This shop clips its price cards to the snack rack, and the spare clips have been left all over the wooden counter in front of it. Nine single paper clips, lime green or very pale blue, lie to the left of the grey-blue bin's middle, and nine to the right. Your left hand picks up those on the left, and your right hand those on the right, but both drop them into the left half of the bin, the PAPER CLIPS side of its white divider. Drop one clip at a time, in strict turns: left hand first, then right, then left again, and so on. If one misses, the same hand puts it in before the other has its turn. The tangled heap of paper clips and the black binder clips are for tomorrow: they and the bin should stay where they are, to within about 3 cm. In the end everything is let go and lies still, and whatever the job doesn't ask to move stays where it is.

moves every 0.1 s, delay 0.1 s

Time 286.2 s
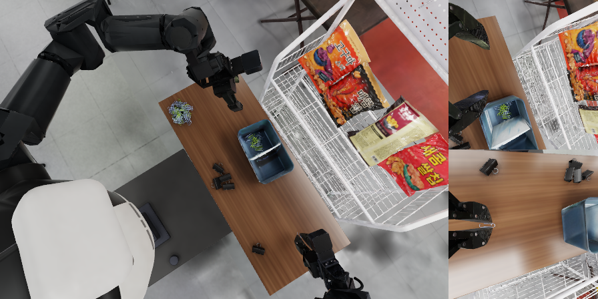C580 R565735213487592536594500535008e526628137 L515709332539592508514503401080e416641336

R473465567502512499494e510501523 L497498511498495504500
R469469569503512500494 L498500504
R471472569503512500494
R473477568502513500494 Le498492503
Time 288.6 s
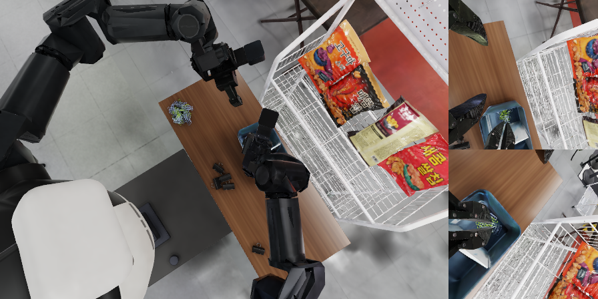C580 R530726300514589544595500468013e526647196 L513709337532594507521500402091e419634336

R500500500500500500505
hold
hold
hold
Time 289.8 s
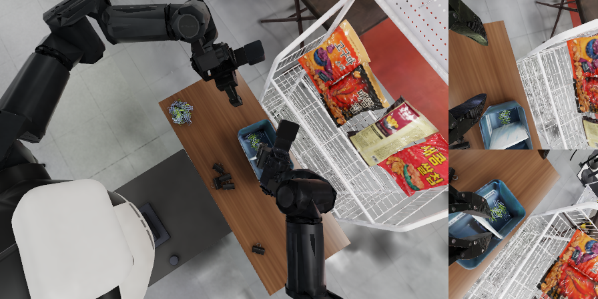C580 R540714289514589544595500469029e531641184 L513709337532594507521500402091e419634336

R535487460500501499540e503496465
R521493473500500500531e500501477
R514496483501500500521
R505498493500500500509
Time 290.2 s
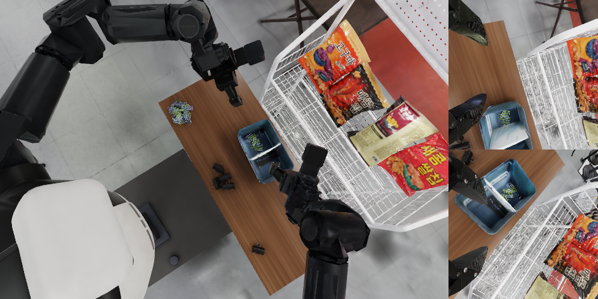C580 R555709271515589543595500468085e533637170 L513709337532594507521500402091e419634336

R502499497
hold
hold
hold
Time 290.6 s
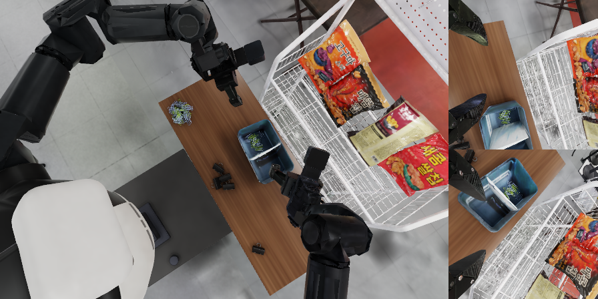C580 R555709270515589543595500468091e533637168 L513709337532594507521500402091e419634336

hold
hold
hold
hold
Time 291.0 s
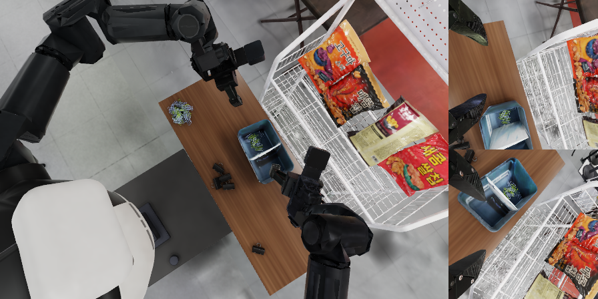C580 R555708270515589543595500468091e533637168 L513709337532594507521500402091e419634336

hold
hold
hold
hold
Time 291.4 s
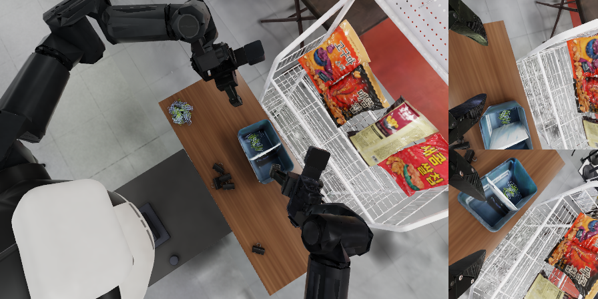C580 R555708270515589543595500468091e533637168 L513709337532594507521500402091e419634336

hold
hold
hold
hold
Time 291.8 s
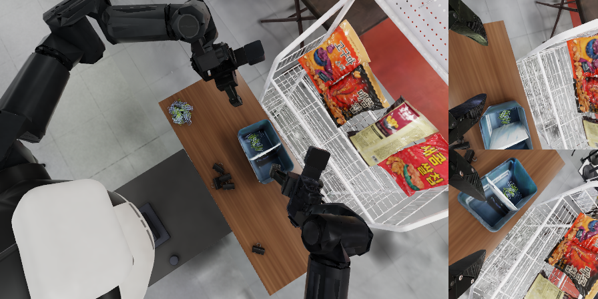C580 R555708270515589543595500468091e533637168 L513709337532594507521500402091e419634336

done
